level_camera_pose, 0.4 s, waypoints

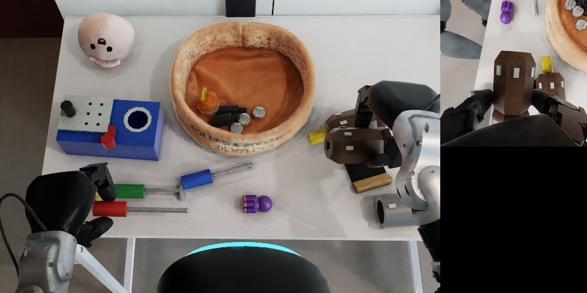R 185 747 331, -27 94 -19, -19 14 97, 48, tips -17 55 129, -18 112 126, -50 44 58. L -183 776 252, 36 92 18, 12 -24 96, 23, tips 9 65 123, 9 93 127, 46 41 54. Camera 849, -3 92 40, 100 3 0
R546687333473594481481514597048t500500500i500500500m500500500 L454694313536592518512476596023t500500500i500500500m500500500

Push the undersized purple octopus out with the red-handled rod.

R546687333474595481482514597000t500501500i500501500 L455705313545588518508476597009i500501501
